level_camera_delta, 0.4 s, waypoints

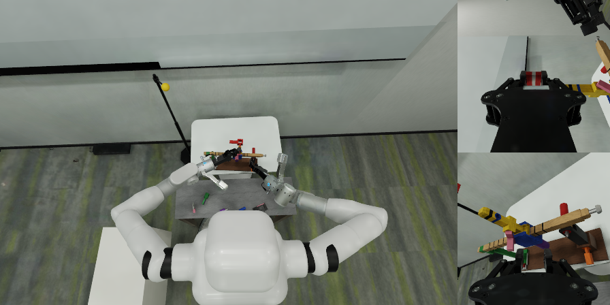R 113 1125 388, -43 54 72, 77 64 -2, 25. L 26 1036 430, 88 0 47, 0 100 0, 21. Camera 1368, -2 93 38, 100 2 0

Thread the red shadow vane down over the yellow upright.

R500500500501500500501 L502519497499500500479
